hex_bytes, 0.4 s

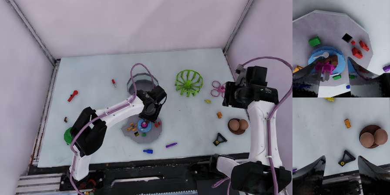R 364 708 368, 8 86 50, 99 0 -16, 51. L 3 864 359, 13 96 24, 91 -2 -41, 39. Camera 923, -1 87 49, 100 1 0

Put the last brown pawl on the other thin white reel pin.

7C56007FA8D09D35287F982E77A6578098137F085D
